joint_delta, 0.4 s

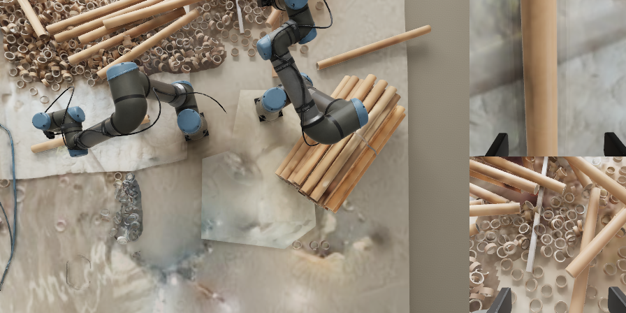R joints -73 -54 -110 -78 84 15, 376 -274 438, 50 2 -86, 0 -100 -2, 88. L joints 1 -111 -99 -60 91 0, 124 809 96, 0 0 -100, 100 1 0, 88. Camera -248 62 1624, 2 -1 -100, -25 -97 1

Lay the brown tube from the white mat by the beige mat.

L510487482531500507500
